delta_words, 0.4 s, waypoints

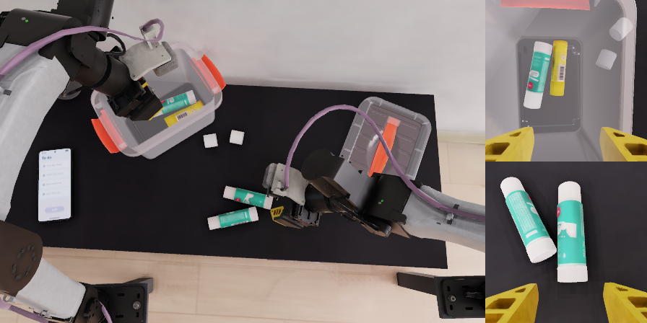R 75 709 92, -64 77 5, 24 14 96, 46. L -172 598 268, 34 94 10, 55 -11 -83, 45. Camera 771, 0 97 23, 100 0 0

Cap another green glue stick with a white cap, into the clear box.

R left 24 down 43 away 3 tipaway 1 tipleft 1 open 1 L down 2 away 1 tipleft 1 open 1
